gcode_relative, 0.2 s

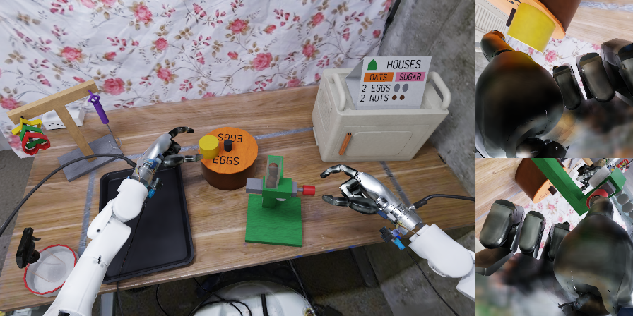R 403 -183 240, 26 95 -16, -97 26 1, 48, tips -2 -143 241, -2 -205 242, 9 -149 145, 31 -153 139, 49 -153 126. L 656 134 158, 19 -89 -41, 98 20 0, 89, tips -43 124 228, -47 229 225, -17 158 128, 3 162 122, 21 171 111. Camera 48 100 885, 60 -10 -80, -16 -99 0

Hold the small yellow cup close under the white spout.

T1 G91 G1 X-7.5 Y2.9 Z3.8 A-1.1 B-0.4 C0.3 S47.5
T2 G91 G1 X0.6 Y0.4 Z1.0 A0.1 B-0.1 C0.0 S87.6
